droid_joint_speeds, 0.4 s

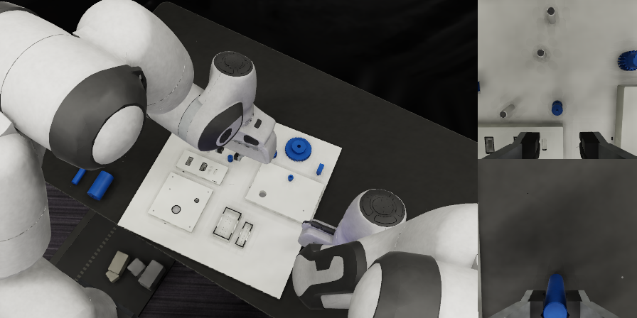R joints -1 17 14 -154 -18 168 69, 368 -135 50, -5 0 -100, 11 -99 -1, 15. L joints -4 21 -3 -140 -1 155 33, 457 191 65, -11 -1 -99, 11 -99 0, 31. Camera 37 -89 1035, 38 23 -89, 52 -86 0

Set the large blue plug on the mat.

[0.05, 0.06, -0.06, 0.02, -0.04, 0.04, 0.04, 1.00, 0.00, 0.00, 0.00, 0.00, 0.00, 0.00, 0.00, 0.60]
